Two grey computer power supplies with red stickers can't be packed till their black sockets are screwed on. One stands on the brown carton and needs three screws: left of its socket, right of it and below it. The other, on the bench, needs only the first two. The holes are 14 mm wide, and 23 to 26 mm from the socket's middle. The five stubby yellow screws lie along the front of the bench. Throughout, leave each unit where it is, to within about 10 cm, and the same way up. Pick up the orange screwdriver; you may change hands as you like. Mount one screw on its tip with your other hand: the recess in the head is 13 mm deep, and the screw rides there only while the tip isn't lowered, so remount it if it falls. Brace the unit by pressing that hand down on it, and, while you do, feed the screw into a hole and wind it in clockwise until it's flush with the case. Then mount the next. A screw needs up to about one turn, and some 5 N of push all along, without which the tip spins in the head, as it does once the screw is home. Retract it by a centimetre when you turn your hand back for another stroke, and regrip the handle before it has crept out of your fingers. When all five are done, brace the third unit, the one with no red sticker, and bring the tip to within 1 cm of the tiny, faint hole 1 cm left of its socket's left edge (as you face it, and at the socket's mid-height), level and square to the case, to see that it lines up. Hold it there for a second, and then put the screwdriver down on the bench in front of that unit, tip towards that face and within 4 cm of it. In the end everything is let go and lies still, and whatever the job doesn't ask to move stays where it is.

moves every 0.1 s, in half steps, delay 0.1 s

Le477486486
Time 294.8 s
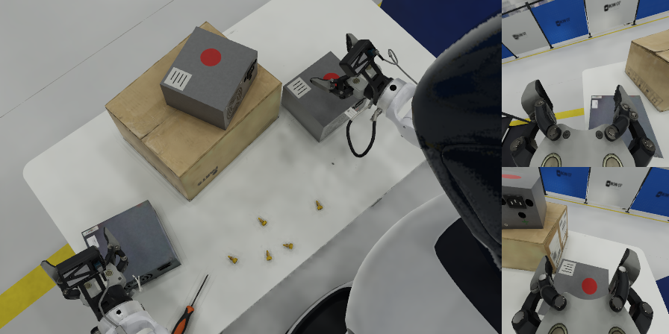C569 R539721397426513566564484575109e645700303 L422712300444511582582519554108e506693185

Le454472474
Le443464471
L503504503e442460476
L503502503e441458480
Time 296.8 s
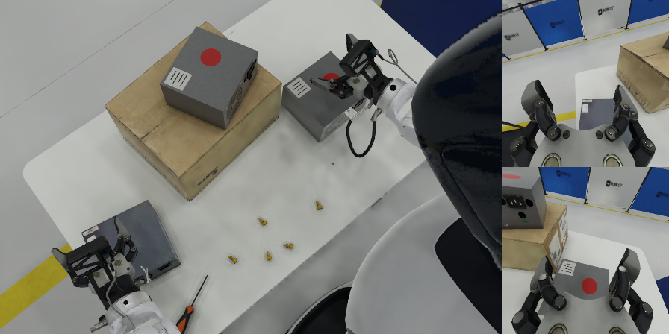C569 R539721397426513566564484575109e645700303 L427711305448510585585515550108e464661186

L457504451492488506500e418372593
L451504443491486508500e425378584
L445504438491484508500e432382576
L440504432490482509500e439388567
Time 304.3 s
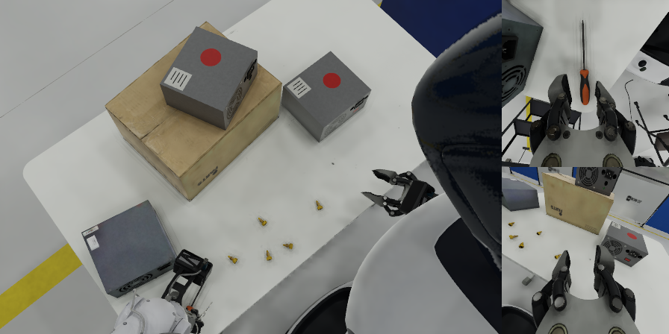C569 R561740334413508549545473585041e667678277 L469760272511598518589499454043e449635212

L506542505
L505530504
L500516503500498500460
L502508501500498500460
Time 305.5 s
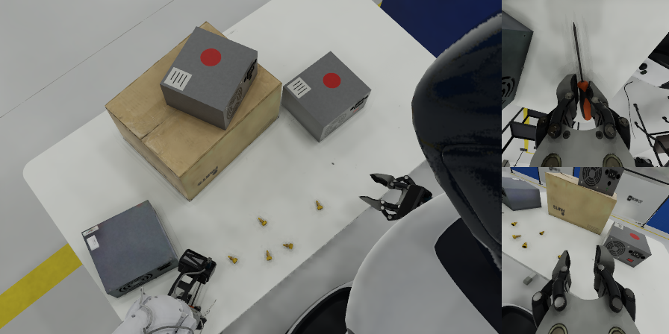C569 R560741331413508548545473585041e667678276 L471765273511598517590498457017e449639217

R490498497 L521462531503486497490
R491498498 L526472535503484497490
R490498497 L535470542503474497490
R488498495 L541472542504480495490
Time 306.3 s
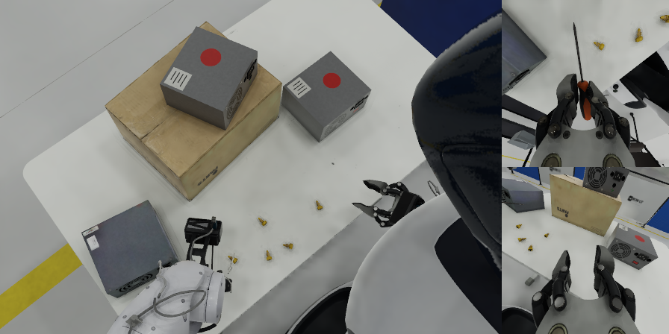C569 R556741328413508548545473585041e665680275 L484752288509597523599493490017e449638221

R488498495 L546480548502472494490
R490498497 L542484543501480496490
R490498497 L542488543501480496490
R488498495 L548490548502472494490
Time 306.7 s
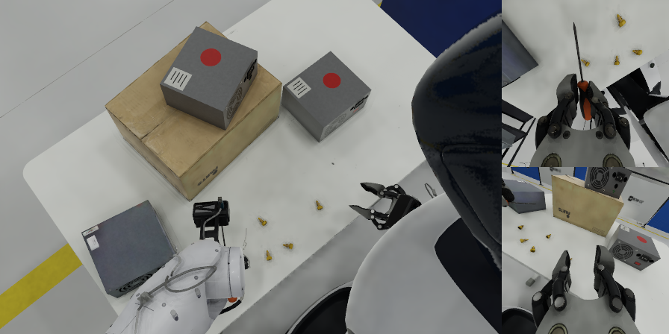C569 R554741327413508548545473585041e664680274 L491749297509597524599489508017e450642227

R490498497 L544492544504478495490
R491500498 L544494544501478496490
R491500498 L546494548501472496490
R493500496 L544492544504478495490
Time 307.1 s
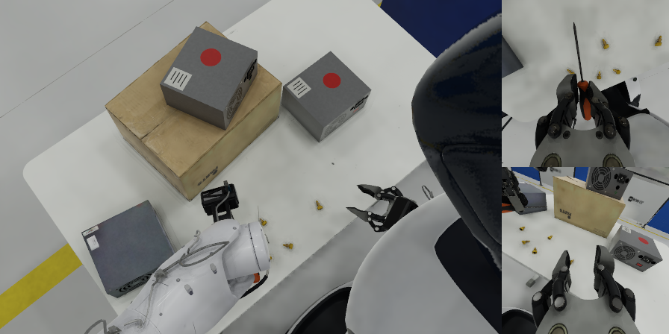C569 R553741325413508548545473585041e663681273 L499748306506596527595486527017e452648234

R493500496 L545494543502476494490
R491500498 L547492550499470494490
R493500499 L545492543502478494490e522516549
R494500498 L545494543502478494490e520470576
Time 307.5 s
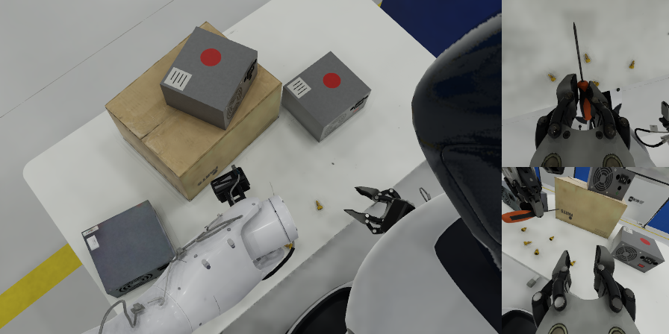C569 R551741324413508548545473585041e663681273 L508746315505596529588482545017e457655242

R493502496 L539492550501474498490
R493502496 L530488551503480503490
R494500501 L533490548503480500490
L538494548501474498490
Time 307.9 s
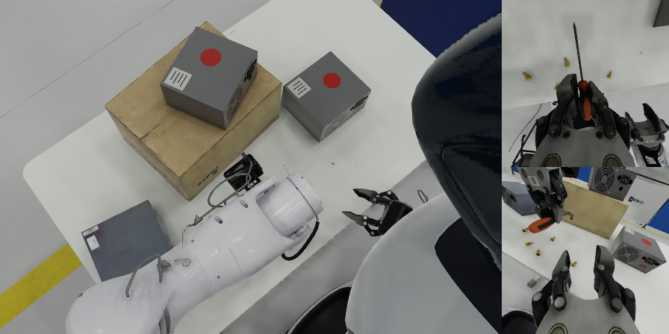C569 R550741323413508548545473585041e662681272 L516745324503595530577478560017e462652256

L538492545503478497490e536500548
L535492537503482497490
L524492533501484498490
L528496526500488497490e524496530
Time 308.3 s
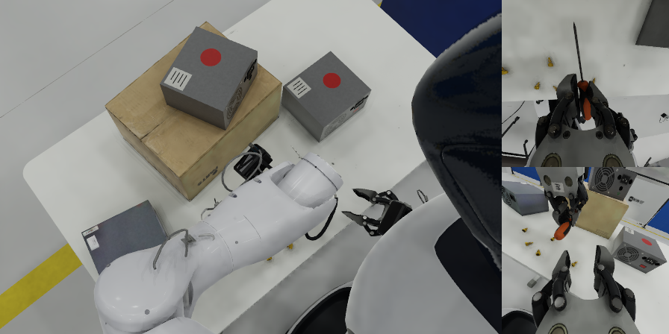C569 R550741324413508549545473585041e662682272 L522744332500595531566476571017e468653264

L521496522501490498490e521484531
L510494519502492501490
L507498514500494500490
L511498512500494500490e515476523
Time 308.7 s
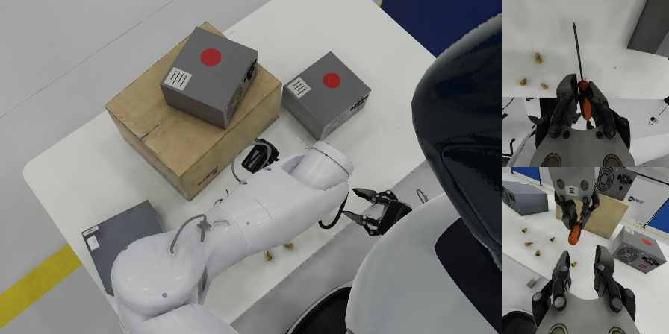C569 R550741324413508549545473585041e662682272 L526743336499595531560475576017e472652269

L511498512500494500490e517466530
L504494514503496503490
L503496513
L506498508500498500490e515470520
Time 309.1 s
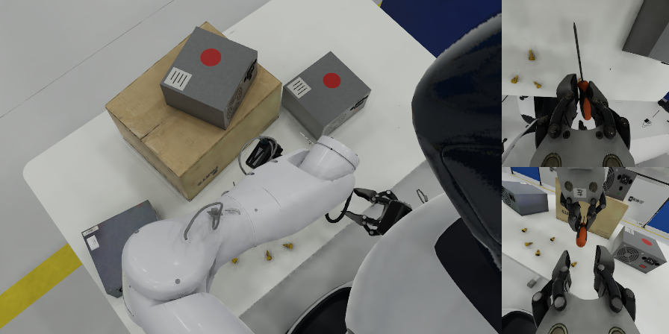C569 R550741324413508549545473585041e662682272 L528743338499595532556474579017e475648273

L505500504e512470517
L493496505
L494500501
hold
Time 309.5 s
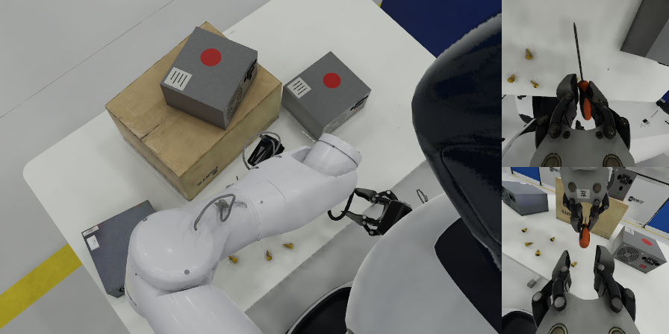C569 R550741324413508549545473585041e662682272 L529743339499595532555474580017e476645275

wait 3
R492502506
R485502511
R471504520 Le510470513
R460506524498500499500 Le513462519
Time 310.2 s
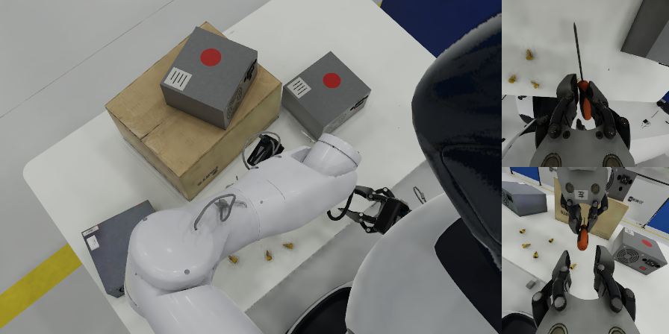C569 R548741326413508549545473585041e660684273 L529743339499595532555474580017e477645275

R454504527 L495496503
R455502525
R466502519
R476502514 Le514468514
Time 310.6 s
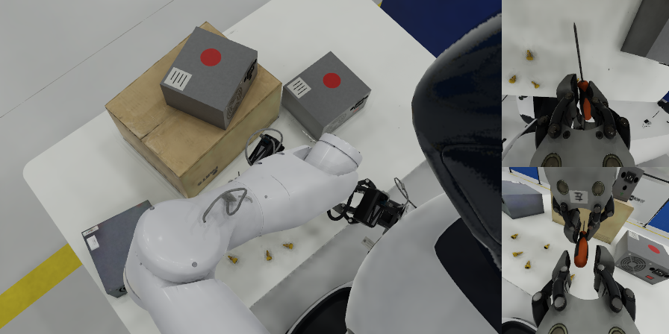C569 R539742331413509549545473585041e656689275 L529743339498595532556474579017e478641277

R488504505500498500460 Le516464516
R494502501500500500460 L495498503
R498502499498500499473
R500502500498500499476
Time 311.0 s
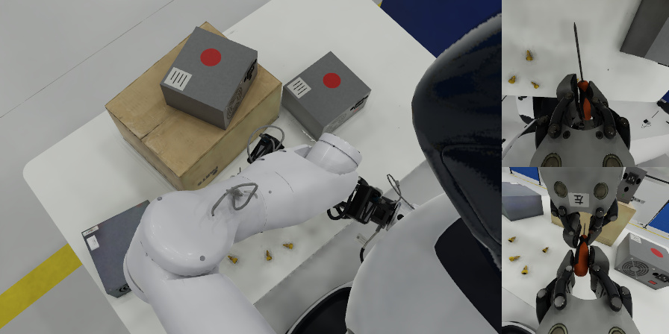C569 R537742332413508549545473585024e654691276 L529742339498595532555474579017e479638278

R500502500500500500476
R503502500500500500476
R502500501 L501500498500500500520
L501500498500500500520
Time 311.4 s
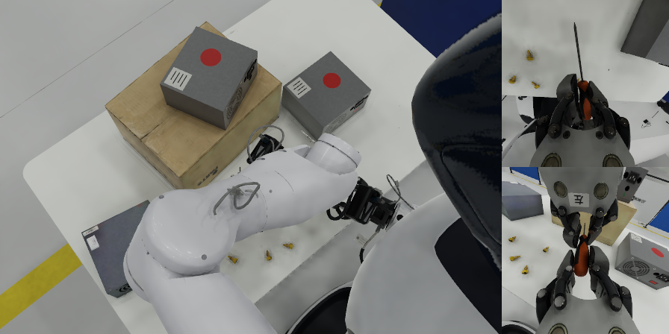C569 R537742332413509549545473585024e654691276 L529743339498595532555474579018e480637279

L500500500500500500516
Le506488505
Le506488505
hold
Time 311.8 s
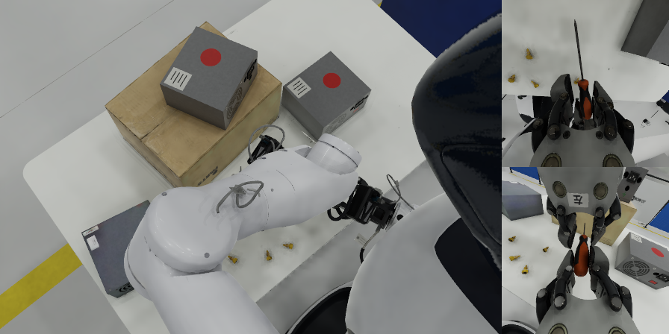C569 R537742332413509549545473585024e654691276 L529743339499595532555474579035e480636279

L500490497
L501482493
R507500501497500503490 L493466484499502502500
R516500503492500506490 L484456476499506502500
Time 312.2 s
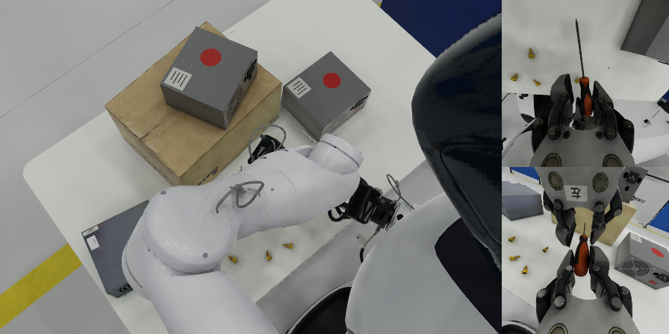C569 R537742332413508549545474585024e654691276 L529740337498595531556475579035e479634279

R532502508481502513490 L468470466496516505500
R547502513473504520490 L457488454495524509500e486442486
R554504513471504523490 L482516462493528512500e516460508
R557506513471502523490 L512534476491530514500
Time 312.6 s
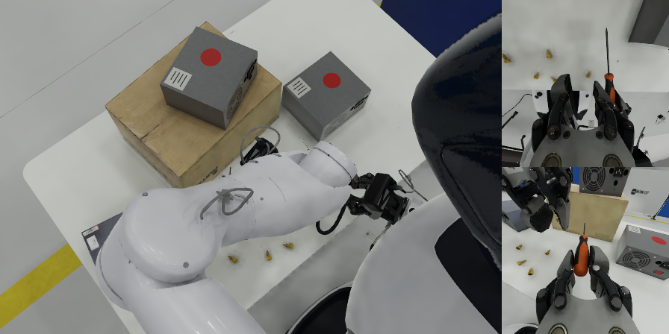C569 R543741334413505549549493587024e656689276 L524736330498596529567479572035e477627276

R558506514471502523490 L537542487491526511493
R557506516471504523490 L545544493492522509493
R555506515471504523490 L548542498494520508495e563516537
R555504515469504521490 L548542498495520506500e564518532
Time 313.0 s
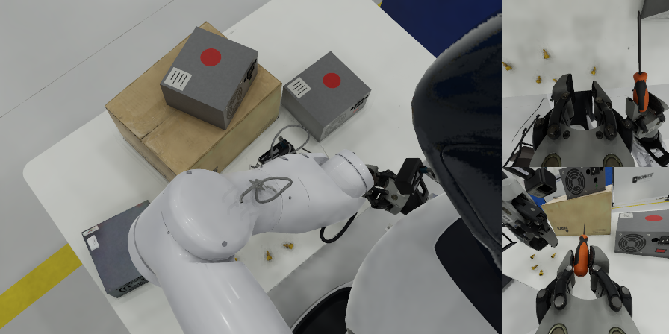C569 R554740337414500550549522584024e660686277 L532744328496597524580489559030e485628282

R558504514469504521490 L534538503495518506500
R558504514471502523490 L524538499495514506500
R555506515472502521490 L518534500496512505500
R548504514475504518490 L518530497496510505500
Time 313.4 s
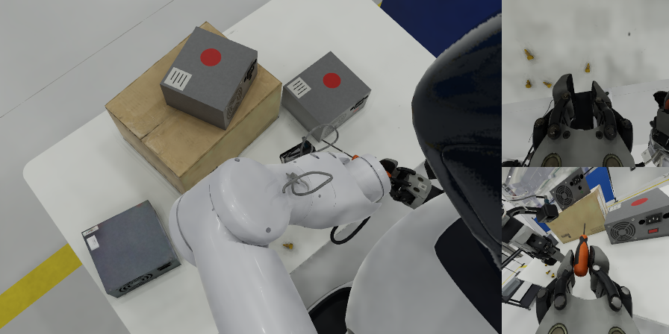C569 R565739340415496552544549575024e663683278 L539751329495597522587494549029e495632287

R535504508483502512490 L511522499497506503500
R527504505487502510490 L507518498497506503500e504520501
R526504506485502511490 L501516498499506502500e500520500
R525504505487502510490 L505514497
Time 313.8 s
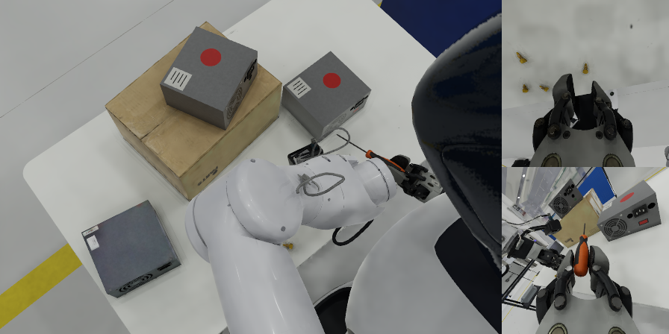C569 R572739342416495554540563567024e665681280 L541756329493597521590497544029e499636288

R520504504491500505490 L502510501497502500500
R517504501491500505490 L500508500
R512504502495500503490 L500506500
R510504500496500502490 L500510497499504502500
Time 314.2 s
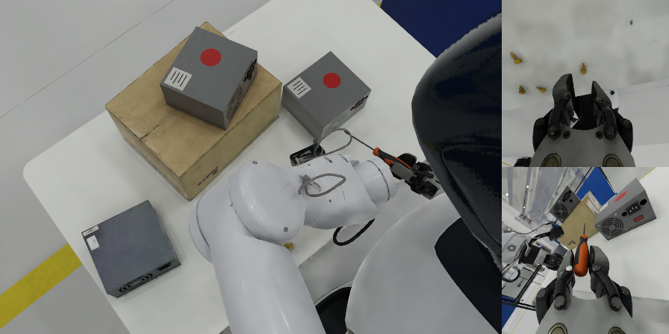C569 R575739344417494555536569562024e666681281 L542757329494598520590497543029e500638288

R513502503493502505490 L500514500
R516504503493502505490 L501516498499504502500e501520498
R510504500e508496512 L501510498e497516497
R506504499e508496512 L503504497
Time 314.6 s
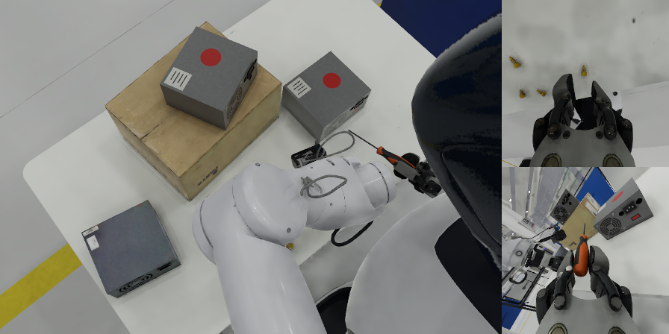C569 R577739344418493556535573559024e667680281 L542760329493598520592499540029e500639288

R501502496
hold
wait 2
L496510502500502500500
L495520503500504500500
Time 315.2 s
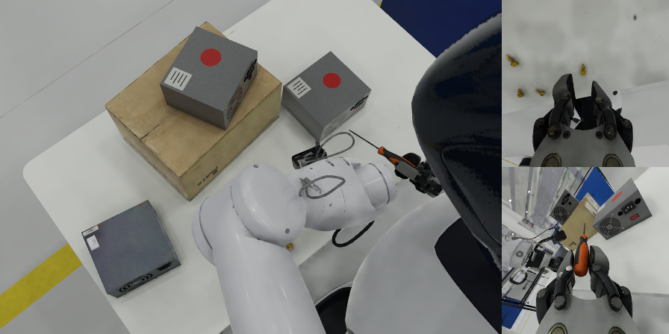C569 R578739344418494556535573559024e668680282 L542760329493598520592498540029e500641288

L496534505500506500500
L499542504
L499536502e502540494
Re506498515 L500526500e496536492
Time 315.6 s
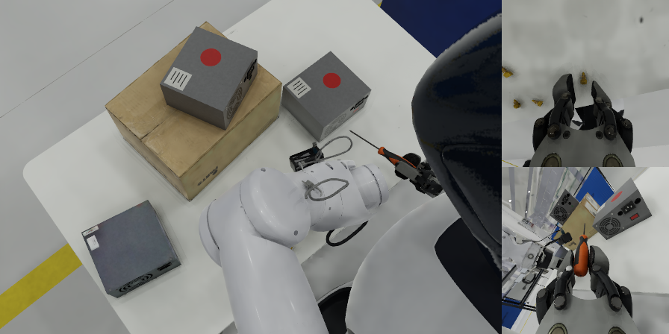C569 R578739344418494556535573559024e668680283 L541766330494598521593498537029e502644288

Re507498516 L503516497498498499477
L501508498500500500477
L501502498500500500487
hold
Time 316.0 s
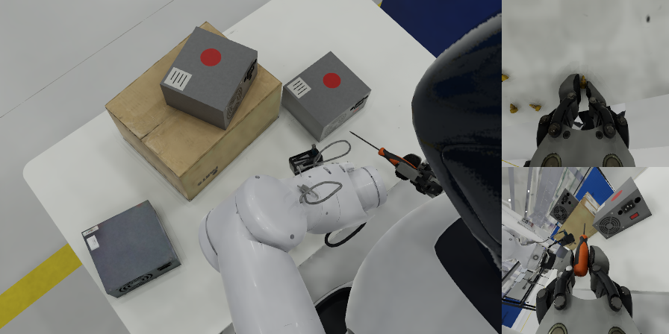C569 R578739344418494556535573559024e669679284 L541768330493598520593499537010e501648287

hold
hold
R489500494 L501492498
R482500485 L501484498
R472498477 L491466511503494497500e470488493
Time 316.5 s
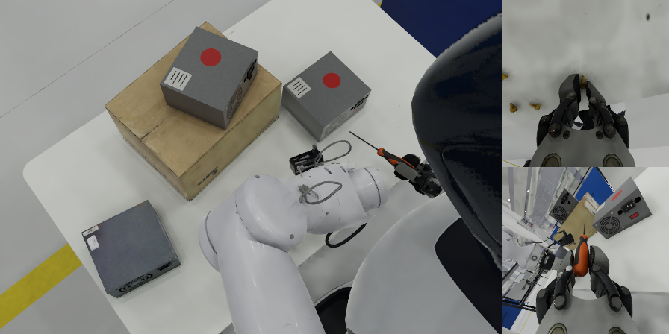C569 R577739343418494557535573559024e668680284 L541768330494598520593499537010e500647287

R468498473 L481452523507488495500e456480490
R468498473 L471448535509480492500
R469500474 L465448542512476489500
R478500482 L472462534509482492500
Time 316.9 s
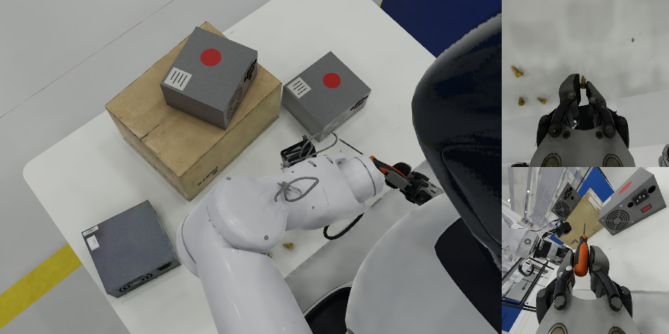C569 R571739338418494557535573559024e666681281 L537759335496597524588493546010e493644285

R482498485 L473464532509482492500
R483498486 L471456538512478489500
R485498487 L471462535509480492500e480470493
R485498487 L471462535509480492500e484468494
